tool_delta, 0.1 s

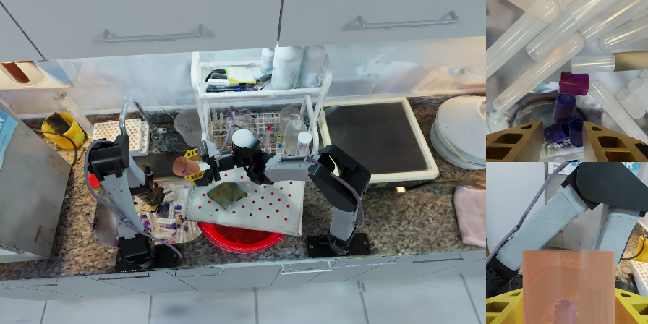R -173 732 383, -97 0 -23, -23 -9 97, 50. L -376 1146 428, 2 100 8, 19 -9 98, 26. Camera 967, -2 88 48, 100 2 0

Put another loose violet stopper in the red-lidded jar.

R500500500500500500480 L498500504501500506499
